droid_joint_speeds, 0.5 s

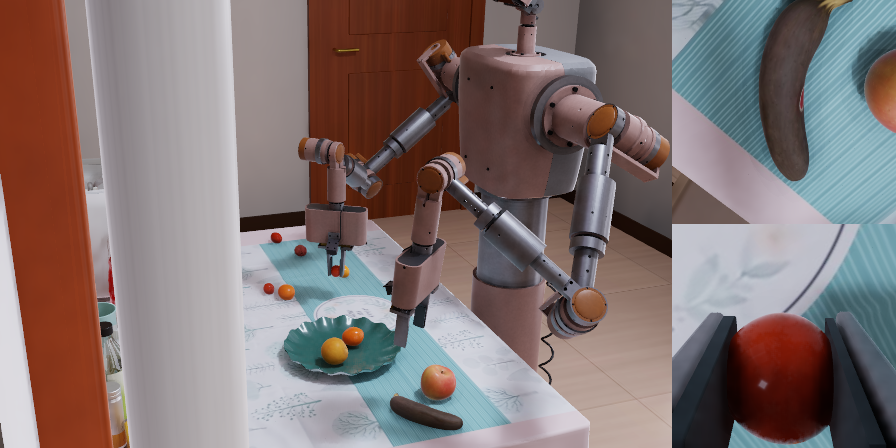R joints 144 -96 -127 -76 31 121 -14, 417 -89 82, 0 0 -100, 86 -51 0, 21. L joints -121 -57 118 -120 -52 119 -2, 443 422 178, 7 -7 -99, -72 -70 0, 78. Camera 989 1665 878, -29 -89 -35, -95 31 0

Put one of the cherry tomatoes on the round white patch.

[-0.08, -0.15, -0.20, 0.19, -0.04, -0.25, 0.14, 0.75, 0.00, 0.00, 0.00, 0.00, 0.00, 0.00, 0.00, 0.00]
